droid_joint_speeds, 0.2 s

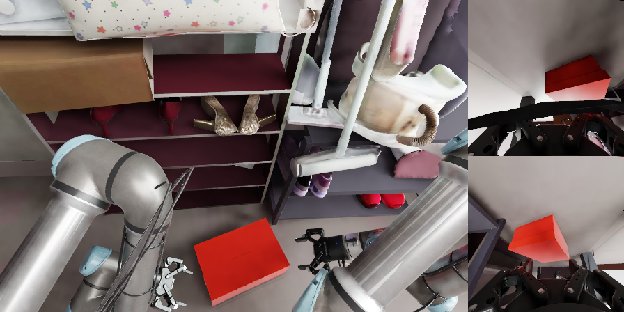R joints 34 -40 137 -140 -57 -151, 335 -296 184, 11 81 -57, -99 15 2, 87. L joints 61 -15 140 -233 -139 66, 260 79 182, -19 -76 -62, 97 -23 -1, 87. Camera 76 0 1121, 59 -10 -80, -11 -99 5

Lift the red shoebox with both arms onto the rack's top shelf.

[0.02, 0.17, -0.10, -0.03, -0.01, -0.06, 0.00, -0.25, 0.30, -0.10, -0.42, 0.09, -0.28, 0.00]
